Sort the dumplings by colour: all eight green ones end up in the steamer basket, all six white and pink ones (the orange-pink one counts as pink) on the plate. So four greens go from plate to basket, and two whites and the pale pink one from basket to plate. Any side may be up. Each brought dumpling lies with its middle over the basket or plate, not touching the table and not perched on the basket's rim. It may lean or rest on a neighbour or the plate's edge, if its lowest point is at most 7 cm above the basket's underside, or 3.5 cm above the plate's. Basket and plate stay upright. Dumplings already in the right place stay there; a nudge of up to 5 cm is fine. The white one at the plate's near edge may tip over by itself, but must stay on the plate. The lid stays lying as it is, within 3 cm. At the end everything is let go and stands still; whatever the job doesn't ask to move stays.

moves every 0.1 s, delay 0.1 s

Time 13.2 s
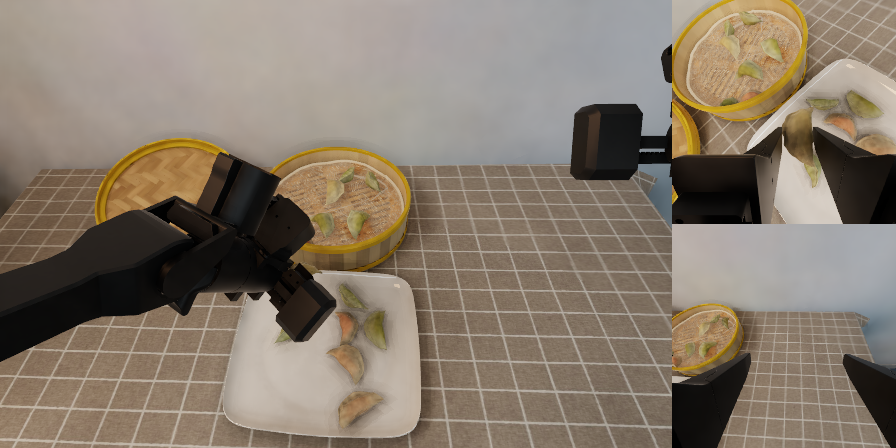C546 R574568341499562578600502500086 L485617330534578552570516430025

L502513437496493500490
L503522451497494501490
L504530462497496501490
L503532483
L503529496
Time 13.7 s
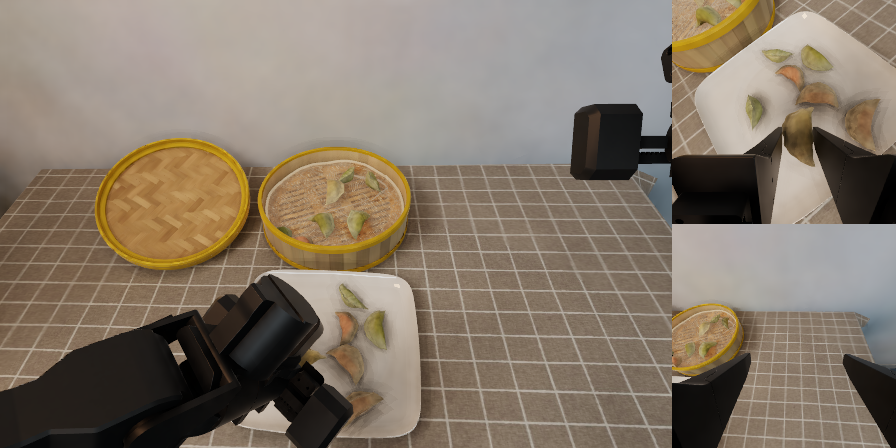C546 R574568341499562578600502500086 L487627308529581551575514436025

L503523504
L502519503
L501512502
L500508502
L500504501500499500518
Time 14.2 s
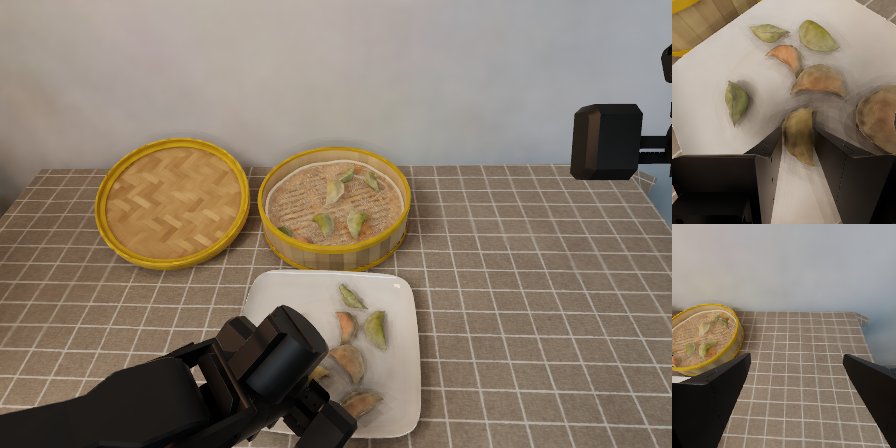C546 R574568341499562578600502500086 L487635309529580552575514436025

L500502500500499499518
L500500500500500499513
hold
hold
hold
